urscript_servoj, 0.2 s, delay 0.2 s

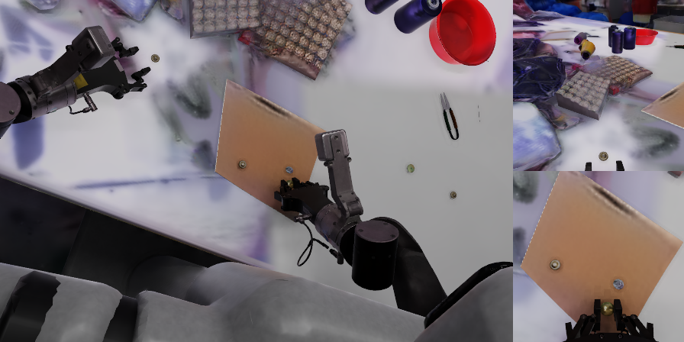R joints -1 42 -54 -125 65 48 -51, 253 -80 39, 40 23 -89, 49 -87 0, 16. L joints 13 61 37 -88 -43 -22 -14, 362 246 33, 69 -60 -40, -66 -75 0, 32. Camera 77 242 867, 20 -28 -94, 27 -90 33
servoj([-0.0249, 0.7258, -0.9420, -2.1818, 1.1315, 0.8342, -0.8888]) # right
rq_move(197) # right
servoj([0.2291, 1.0608, 0.6417, -1.5319, -0.7498, -0.3811, -0.2461]) # left
rq_move(141) # left

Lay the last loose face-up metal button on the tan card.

servoj([-0.0232, 0.7252, -0.9509, -2.1633, 1.1133, 0.8206, -0.8712]) # right
rq_move(220) # right
servoj([0.1838, 1.0145, 0.6525, -1.5077, -0.7278, -0.3474, -0.2514]) # left
rq_move(138) # left
